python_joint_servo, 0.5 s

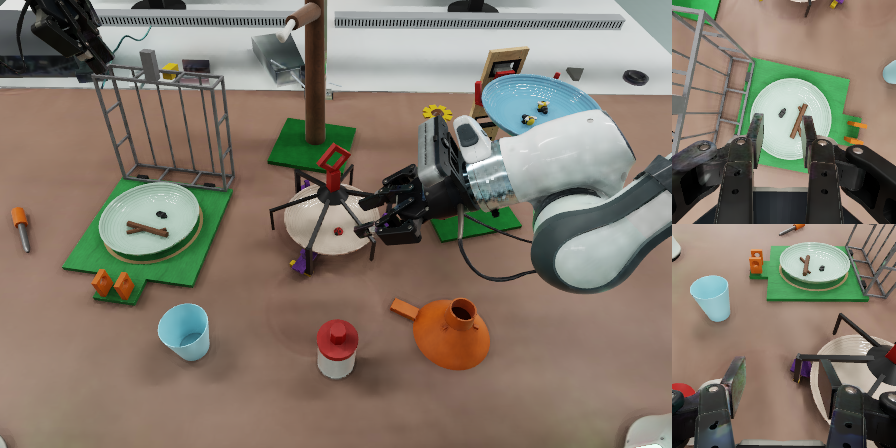R joints -42 31 81 -157 -26 203 -26, 312 -64 219, 14 80 -58, 99 -16 1, 52. L joints -10 -7 -1 -115 -24 109 85, 507 349 367, -3 -38 -92, -100 -5 5, 29. Camera -134 6 728, 65 -4 -76, -2 -100 3
right.servo_j([-0.735, 0.536, 1.418, -2.746, -0.449, 3.541, -0.446])
right.gripper.move(0.052)
left.servo_j([-0.174, -0.131, -0.017, -2.008, -0.421, 1.910, 1.483])
left.gripper.move(0.029)

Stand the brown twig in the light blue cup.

left.servo_j([-0.176, -0.139, -0.013, -2.195, -0.470, 2.031, 1.732])
